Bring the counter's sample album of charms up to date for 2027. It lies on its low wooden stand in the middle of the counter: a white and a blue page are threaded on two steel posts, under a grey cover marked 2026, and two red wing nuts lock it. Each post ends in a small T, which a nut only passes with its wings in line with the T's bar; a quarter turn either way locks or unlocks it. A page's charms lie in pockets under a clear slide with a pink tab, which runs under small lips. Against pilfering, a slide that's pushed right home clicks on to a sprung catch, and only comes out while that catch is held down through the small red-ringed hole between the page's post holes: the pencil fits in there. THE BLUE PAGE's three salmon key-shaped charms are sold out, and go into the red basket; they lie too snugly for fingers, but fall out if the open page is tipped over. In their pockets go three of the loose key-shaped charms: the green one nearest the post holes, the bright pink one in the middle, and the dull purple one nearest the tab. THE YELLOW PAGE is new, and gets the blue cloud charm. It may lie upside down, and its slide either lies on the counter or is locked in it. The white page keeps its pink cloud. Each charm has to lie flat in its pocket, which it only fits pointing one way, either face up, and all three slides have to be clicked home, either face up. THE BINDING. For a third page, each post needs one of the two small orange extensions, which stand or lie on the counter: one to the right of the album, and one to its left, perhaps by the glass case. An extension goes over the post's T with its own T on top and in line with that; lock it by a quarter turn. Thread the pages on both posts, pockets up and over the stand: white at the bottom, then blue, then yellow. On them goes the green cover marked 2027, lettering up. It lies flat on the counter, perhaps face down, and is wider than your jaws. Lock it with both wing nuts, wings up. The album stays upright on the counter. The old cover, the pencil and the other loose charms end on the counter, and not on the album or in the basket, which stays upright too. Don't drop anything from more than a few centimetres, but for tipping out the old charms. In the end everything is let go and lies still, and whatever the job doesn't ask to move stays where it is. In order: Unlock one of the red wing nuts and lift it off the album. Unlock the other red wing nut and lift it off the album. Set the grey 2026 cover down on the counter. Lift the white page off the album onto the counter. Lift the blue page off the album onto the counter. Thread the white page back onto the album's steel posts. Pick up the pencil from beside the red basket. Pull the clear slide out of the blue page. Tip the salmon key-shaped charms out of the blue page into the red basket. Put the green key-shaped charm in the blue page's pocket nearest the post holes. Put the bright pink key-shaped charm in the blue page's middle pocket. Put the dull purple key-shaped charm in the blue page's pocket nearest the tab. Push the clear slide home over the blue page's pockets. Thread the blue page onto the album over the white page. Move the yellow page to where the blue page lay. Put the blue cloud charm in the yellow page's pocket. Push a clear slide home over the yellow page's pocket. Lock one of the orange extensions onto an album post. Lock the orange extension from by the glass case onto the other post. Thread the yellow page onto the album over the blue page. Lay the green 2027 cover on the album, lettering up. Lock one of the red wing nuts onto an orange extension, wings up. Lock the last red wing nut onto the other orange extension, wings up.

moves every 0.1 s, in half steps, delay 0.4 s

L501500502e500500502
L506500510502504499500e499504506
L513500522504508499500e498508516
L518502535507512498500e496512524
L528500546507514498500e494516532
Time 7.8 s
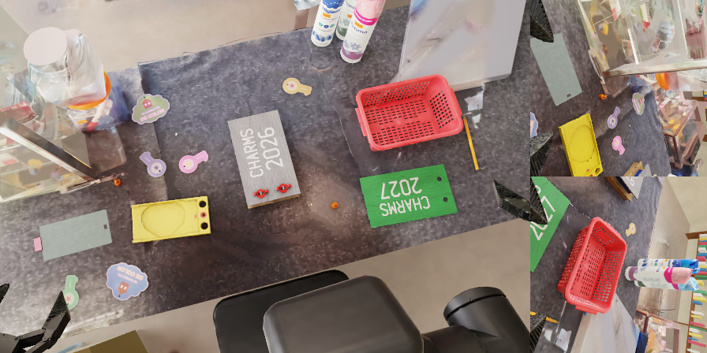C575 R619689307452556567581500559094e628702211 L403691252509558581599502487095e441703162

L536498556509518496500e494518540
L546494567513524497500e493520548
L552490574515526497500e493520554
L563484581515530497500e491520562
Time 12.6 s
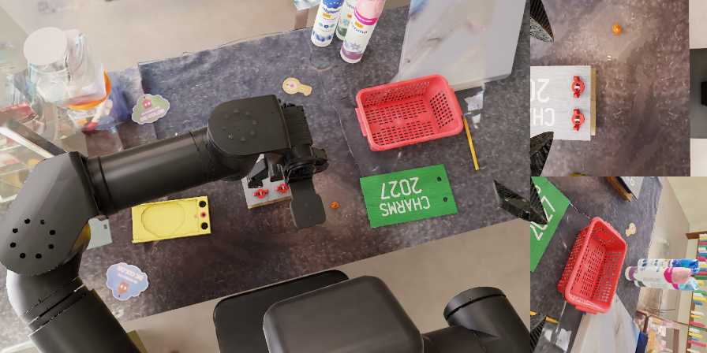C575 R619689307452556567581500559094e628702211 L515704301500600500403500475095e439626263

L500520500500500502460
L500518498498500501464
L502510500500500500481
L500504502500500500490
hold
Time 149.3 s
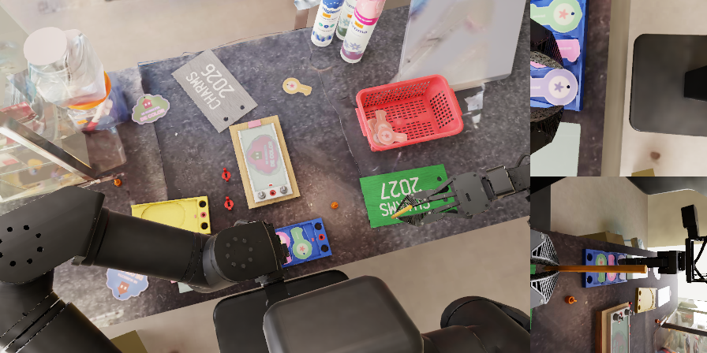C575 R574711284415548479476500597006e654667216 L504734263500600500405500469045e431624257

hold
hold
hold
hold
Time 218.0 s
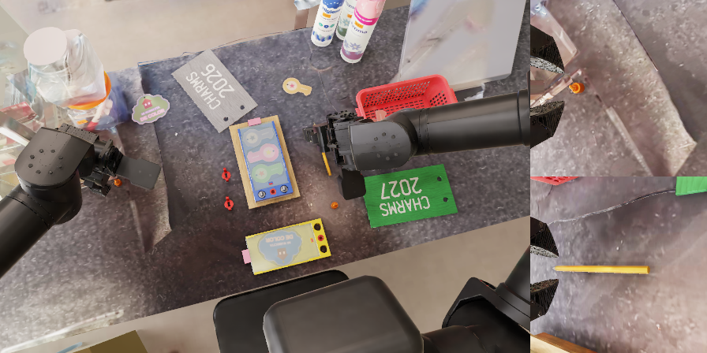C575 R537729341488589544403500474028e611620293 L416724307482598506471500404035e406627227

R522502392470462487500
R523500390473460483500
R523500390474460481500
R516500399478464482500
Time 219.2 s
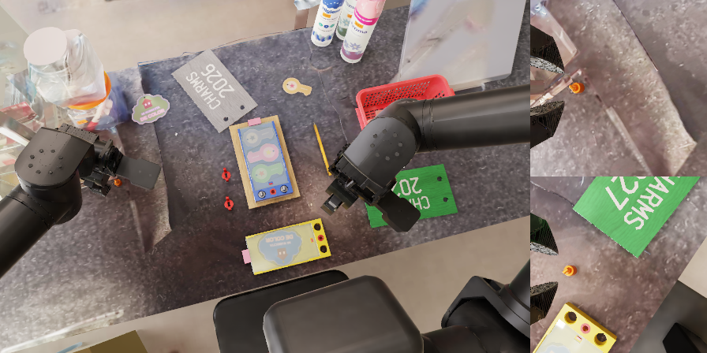C575 R545724295500600500433500426033e608609290 L416724307482598506471500404035e406627227

R503516497
R503532495
R503538495
R505536495
R503534497
R502532499
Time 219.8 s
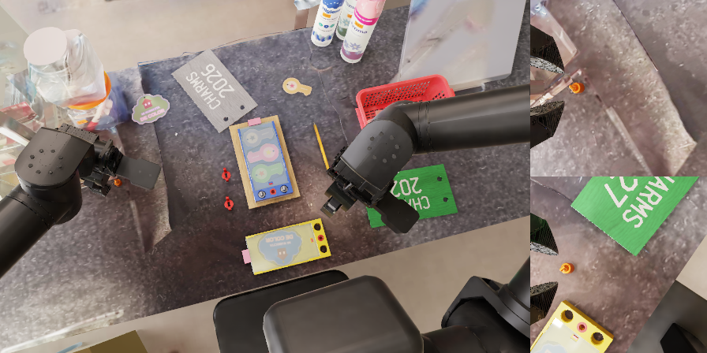C575 R545726295500600500433500426033e607610290 L416724307482598506471500404035e406627227

R502520499
R502508499
hold
hold
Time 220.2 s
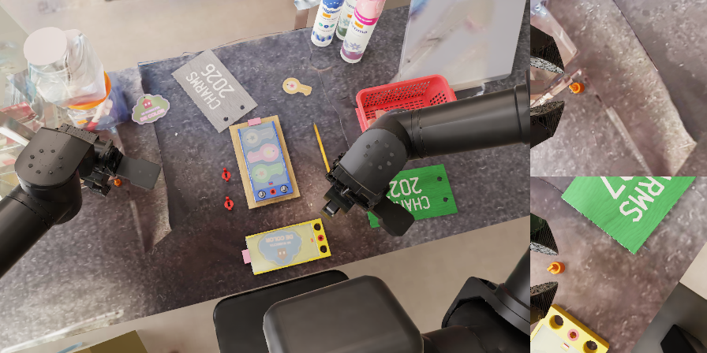C575 R545733294500600500433500425033e606614292 L416724307482598506471500404035e406627227

R500502500500500500474
R500502500500500500474
R500500500500500500481
R501500502500500500492
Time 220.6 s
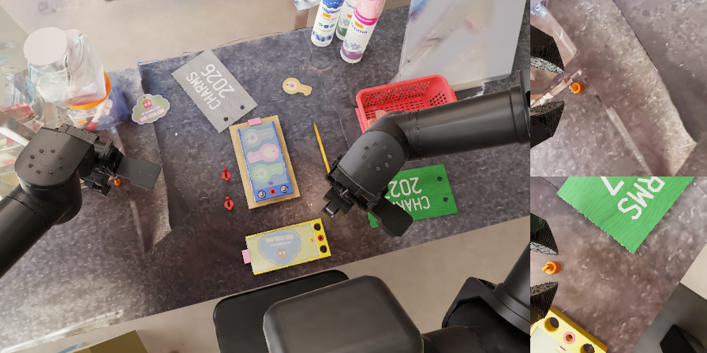C575 R545735294500600500433500426033e606615293 L416724307482598506471500404035e406627227

R501500502500500500492
R502500500500500500492
hold
hold
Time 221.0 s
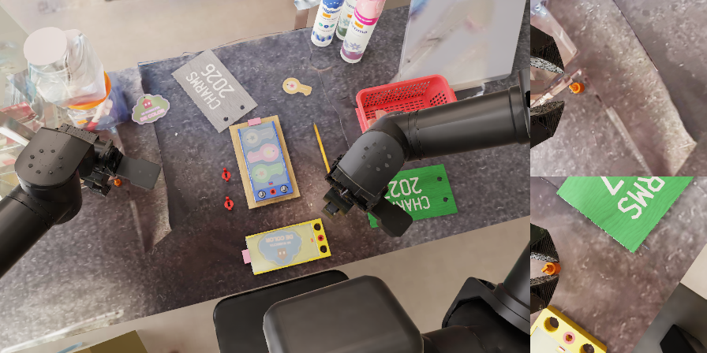C575 R545735294500600500433500426016e606615293 L416724307482598506471500404035e406627227

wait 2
R502474500
R500448500
R488416505502510500490
R481400510504516501490
R465404518503532503490
R454414522503550503490
R446446526504562501490
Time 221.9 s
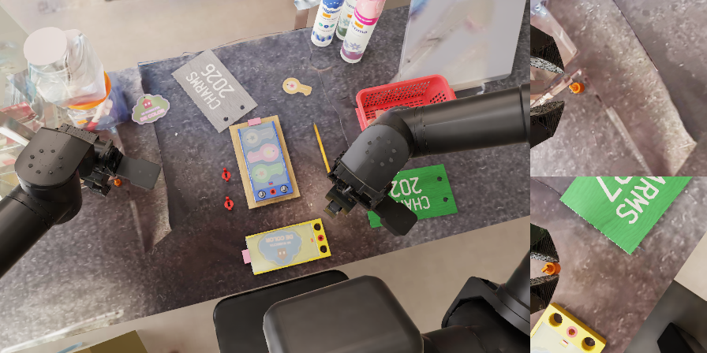C575 R546728293501600498432500427016e607611291 L416724307482598506471500404035e406627227

R443474523504566499490
R444494517500568498490
R443500515500568498490
R441508514500566498490
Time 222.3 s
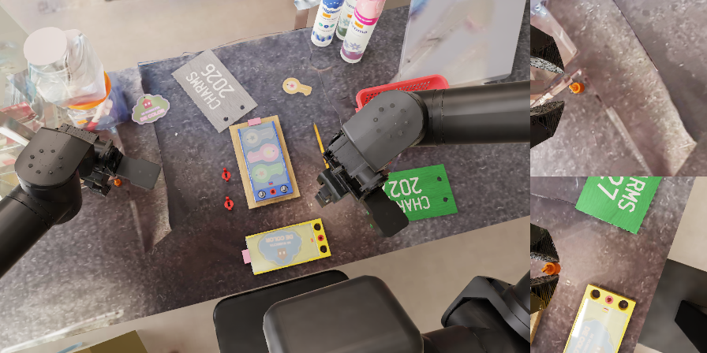C575 R538711295499600499413499450016e607602286 L416724307482598506471500404035e406627227

R440514510500564498490
R449514508500556500490
R455512506500546500490
R472518504500526500490
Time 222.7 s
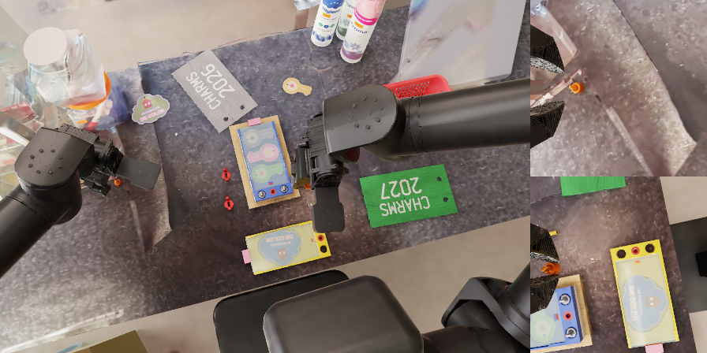C575 R526709300499600500400499502015e599599286 L416724307482598506471500404035e406627227

R484524500500508500490
R495516497
R497506497
hold
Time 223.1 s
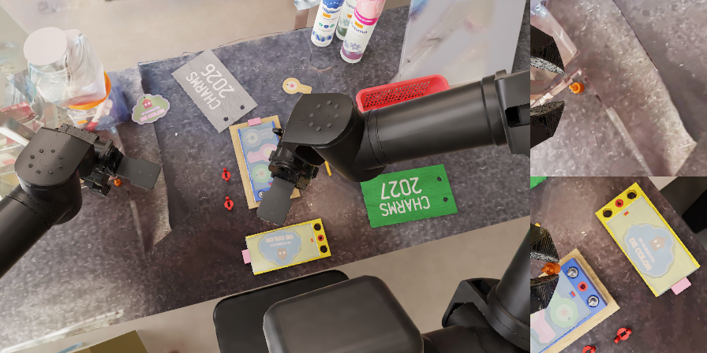C575 R517712303499600500408499539015e588599288 L416724307482598506471500404035e406627227

hold
hold
hold
R497506495
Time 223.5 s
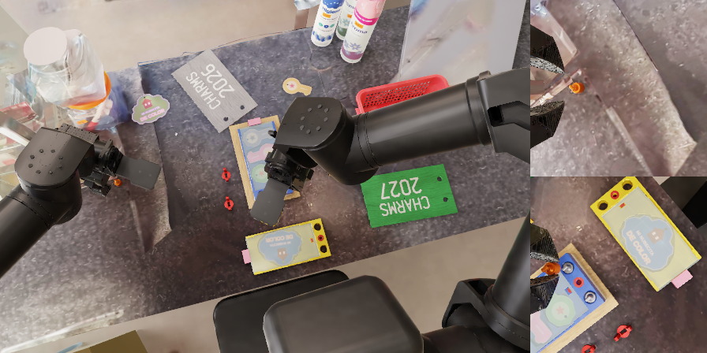C575 R516714303500600500409500541015e585600289 L416724307482598506471500404035e406627227

R495512488500496500490
R497514489
R499514494
R500508498
R502504499e505510505
Re505508505
hold
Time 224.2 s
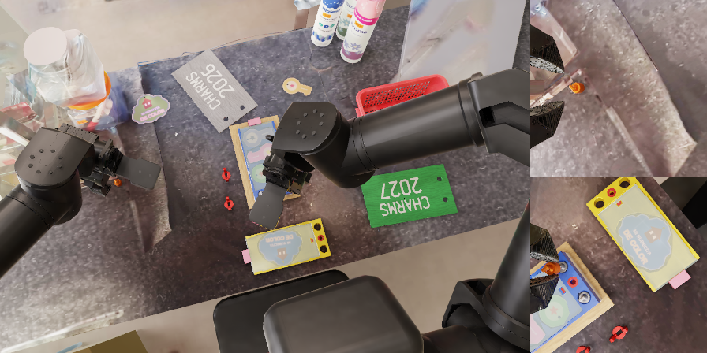C575 R515716301499600500408499540016e584601290 L416724307482598506471500404035e406627227

hold
R502502500
R502506500498498500490
R502510500
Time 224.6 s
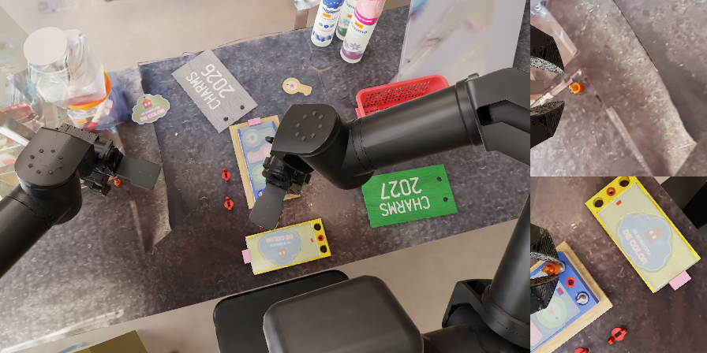C575 R515717301500600500408500540016e584602291 L416724307482598506471500404035e406627227

R501512502
R502512500
R502510500
R500510500e504516509
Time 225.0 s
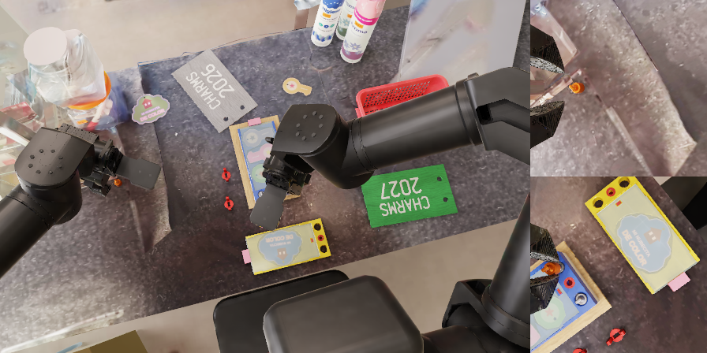C575 R515718301500600499408500539016e584603291 L416724307482598506471500404035e406627227

R500512500e503518511
R498508500
R500504500
hold
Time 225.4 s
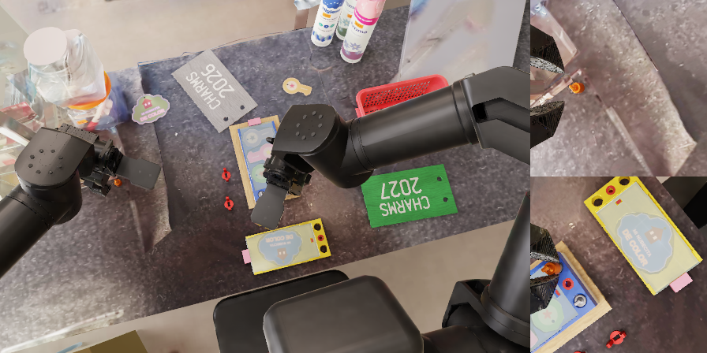C575 R516720301500600499408500539016e584604292 L416724307482598506471500404035e406627227

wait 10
R500504500500486500490
R500504500500470500490
R500502500500464500490
R502502500500462500490
R502502500500462502490
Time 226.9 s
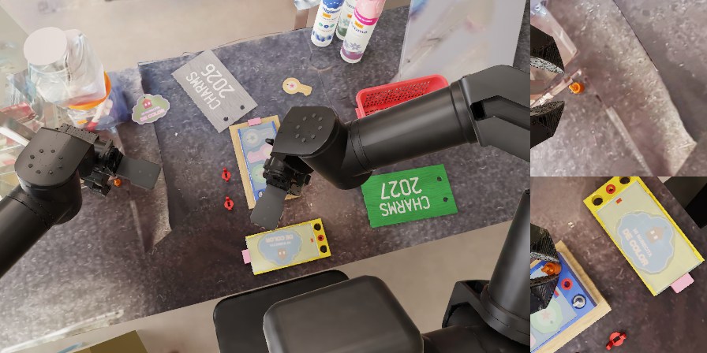C575 R515721301500600499407500537016e585606293 L416724307482598506471500404035e406627227

R502502500500462502490
R502502500498462500490
R502502500499462498490e504520509
R501502502500462500490e503520511
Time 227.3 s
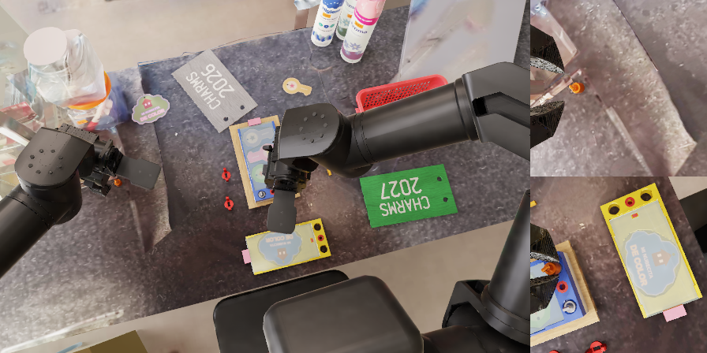C575 R515721301500600500401500510015e586607293 L416724307482598506471500404035e406627227

R500502500500462502490
R500502500500462500490
R500502500500462500490
R500502502500460500490
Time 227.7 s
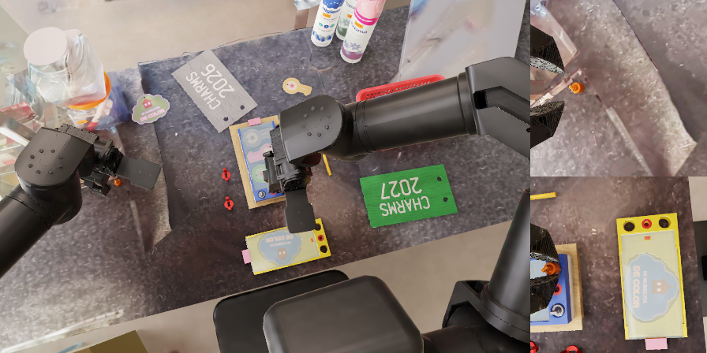C575 R516721301500600500402500480015e587609294 L416724307482598506471500404035e406627227

R500502502498460500490
R500502500500462498490
R500502500500462498490e489522510
R500502500500460500490e491526512
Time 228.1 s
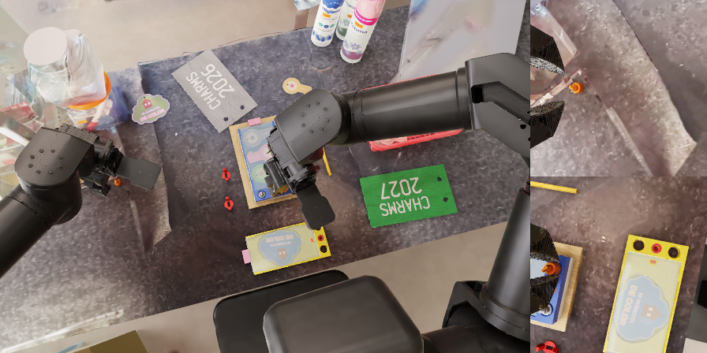C575 R516721301500600500412500453015e586611295 L416724307482598506471500404035e406627227

R498504500498462500490
R500502500500462500490
R500502500500460500490
R500502500500466500490
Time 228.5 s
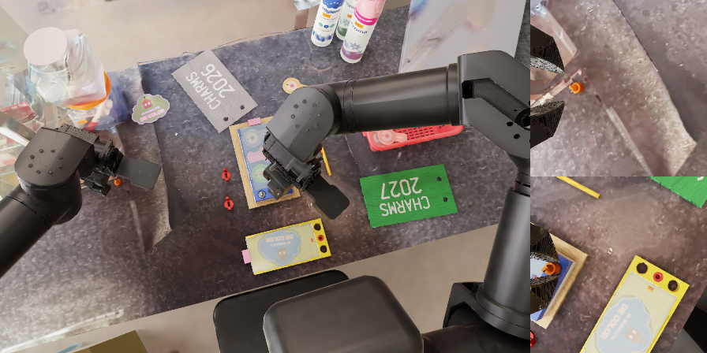C575 R516720301500600500430500429015e583613296 L416724307482598506471500404035e406627227

R500502500500474498490
R500502500500486498490e496520507
Re501516506
hold
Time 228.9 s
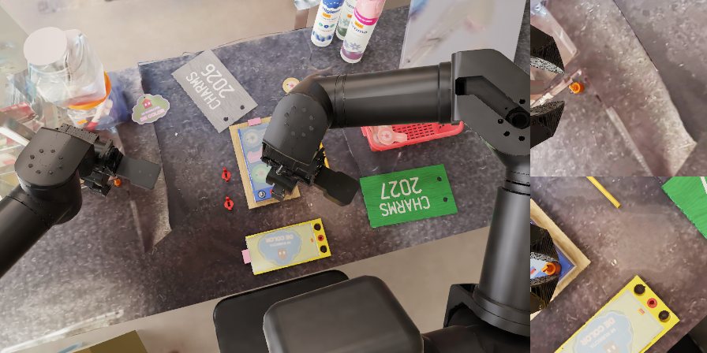C575 R515721301500600500453500412015e581617298 L416724307482598506471500404035e406627227

hold
R502502500500500500517
R502502500500500500517
R500502500500500500514
